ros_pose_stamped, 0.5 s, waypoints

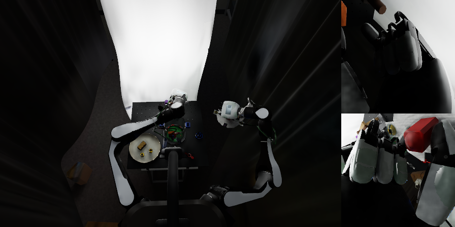R 451 -340 216, -1 0 -100, -49 -87 1, 27, tips 40 97 68, 43 48 76, 23 76 1, 39 72 -12, 53 71 -25. L 524 -44 203, -5 -33 -94, 99 -15 0, 27, tips 34 -99 75, 36 -51 82, 15 -76 10, 31 -76 -4, 44 -76 -15. Camera -127 35 1157, 54 -3 -84, -4 -100 1
right_pose: {position: {x: 0.4514, y: -0.3397, z: 0.2161}, orientation: {x: 0.967, y: -0.255, z: -0.002, w: 0.002}}
right_gripper: {position: 0.0268}
right_thumb: {thumb_x: 0.0398, thumb_y: 0.0969, thumb_z: 0.0683}
right_index: {index_x: 0.0433, index_y: 0.0476, index_z: 0.0765}
right_middle: {middle_x: 0.0231, middle_y: 0.0758, middle_z: 0.0006}
right_ring: {ring_x: 0.0387, ring_y: 0.0722, ring_z: -0.0118}
right_little: {little_x: 0.0533, little_y: 0.0711, little_z: -0.0249}
left_pose: {position: {x: 0.5236, y: -0.0443, z: 0.2032}, orientation: {x: 0.748, y: 0.642, z: -0.127, w: 0.111}}
left_gripper: {position: 0.0267}
left_thumb: {thumb_x: 0.0336, thumb_y: -0.0993, thumb_z: 0.0755}
left_index: {index_x: 0.0361, index_y: -0.0506, index_z: 0.0822}
left_middle: {middle_x: 0.0148, middle_y: -0.0765, middle_z: 0.0099}
left_ring: {ring_x: 0.0305, ring_y: -0.0763, ring_z: -0.0038}
left_little: {little_x: 0.0439, little_y: -0.0764, little_z: -0.0147}

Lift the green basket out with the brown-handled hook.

right_pose: {position: {x: 0.4514, y: -0.3398, z: 0.2161}, orientation: {x: 0.967, y: -0.255, z: -0.003, w: 0.003}}
right_gripper: {position: 0.0000}
right_thumb: {thumb_x: 0.0399, thumb_y: 0.0969, thumb_z: 0.0682}
left_pose: {position: {x: 0.5648, y: -0.0345, z: 0.2142}, orientation: {x: 0.746, y: 0.650, z: -0.110, w: 0.094}}
left_gripper: {position: 0.0392}
left_thumb: {thumb_x: 0.0334, thumb_y: -0.1012, thumb_z: 0.0759}
left_index: {index_x: 0.0362, index_y: -0.0487, index_z: 0.0828}
